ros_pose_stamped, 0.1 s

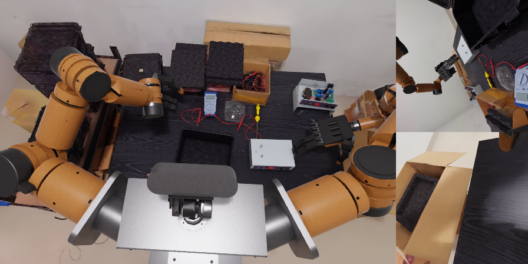R 272 -598 115, -42 -34 -84, -48 -71 52, 150, tips -94 -46 167, -184 -206 115, -158 -228 112, -37 -90 44, -18 -109 36. L 520 123 177, 6 -96 -27, -26 25 -93, 105, tips -97 62 159, -143 172 147, -119 193 144, -37 91 42, -18 109 35. Camera -141 -19 1194, 42 3 -91, 5 -100 -1
right_pose: {position: {x: 0.2716, y: -0.5983, z: 0.1149}, orientation: {x: 0.911, y: -0.300, z: -0.151, w: 0.237}}
right_gripper: {position: 0.1500}
right_thumb: {thumb_x: -0.0939, thumb_y: -0.0462, thumb_z: 0.1669}
right_index: {index_x: -0.1838, index_y: -0.2065, index_z: 0.1152}
right_middle: {middle_x: -0.1579, middle_y: -0.2281, middle_z: 0.1123}
right_ring: {ring_x: -0.0366, ring_y: -0.0900, ring_z: 0.0439}
right_little: {little_x: -0.0184, little_y: -0.1088, little_z: 0.0362}
left_pose: {position: {x: 0.5199, y: 0.1226, z: 0.1773}, orientation: {x: 0.124, y: -0.788, z: 0.601, w: 0.056}}
left_gripper: {position: 0.1052}
left_thumb: {thumb_x: -0.0970, thumb_y: 0.0615, thumb_z: 0.1588}
left_index: {index_x: -0.1434, index_y: 0.1716, index_z: 0.1467}
left_middle: {middle_x: -0.1194, middle_y: 0.1930, middle_z: 0.1441}
left_ring: {ring_x: -0.0369, ring_y: 0.0905, ring_z: 0.0424}
left_little: {little_x: -0.0182, little_y: 0.1091, little_z: 0.0354}

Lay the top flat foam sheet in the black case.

right_pose: {position: {x: 0.2715, y: -0.5983, z: 0.1149}, orientation: {x: 0.911, y: -0.300, z: -0.152, w: 0.238}}
right_thumb: {thumb_x: -0.0937, thumb_y: -0.0466, thumb_z: 0.1667}
right_index: {index_x: -0.1840, index_y: -0.2066, index_z: 0.1151}
right_middle: {middle_x: -0.1576, middle_y: -0.2274, middle_z: 0.1117}
right_ring: {ring_x: -0.0369, ring_y: -0.0902, ring_z: 0.0434}
right_little: {little_x: -0.0184, little_y: -0.1088, little_z: 0.0364}
left_pose: {position: {x: 0.5346, y: 0.1249, z: 0.1623}, orientation: {x: 0.164, y: -0.758, z: 0.630, w: 0.029}}
left_gripper: {position: 0.1048}
left_thumb: {thumb_x: -0.0968, thumb_y: 0.0614, thumb_z: 0.1588}
left_index: {index_x: -0.1436, index_y: 0.1717, index_z: 0.1464}
left_middle: {middle_x: -0.1193, middle_y: 0.1928, middle_z: 0.1442}
left_ring: {ring_x: -0.0372, ring_y: 0.0907, ring_z: 0.0421}
left_little: {little_x: -0.0182, little_y: 0.1091, little_z: 0.0355}
